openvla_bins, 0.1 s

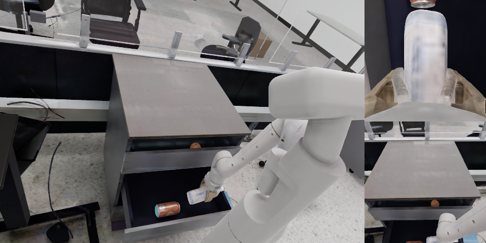R 120 380 1264, -30 71 64, -30 -71 64, 59. Camera 700, 29 -71 -64

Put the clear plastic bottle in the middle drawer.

126 131 131 126 125 132 27
